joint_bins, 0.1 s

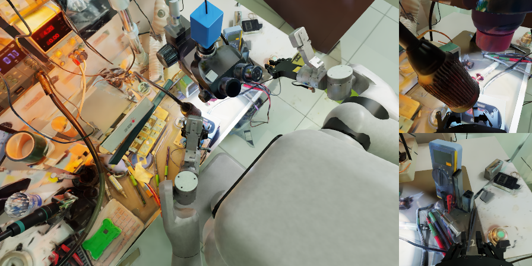R joints -74 22 47 -134 50 23 6, 239 -457 99, 79 -12 -59, -15 -99 0, 17. L joints 6 13 44 -124 1 48 -13, 305 -124 87, 50 -74 -45, -83 -55 -1, 19. Camera 141 53 824, 17 -20 -96, -76 -65 0

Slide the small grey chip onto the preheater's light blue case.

128 128 128 128 128 128 128 63 134 141 120 115 123 129 122 71
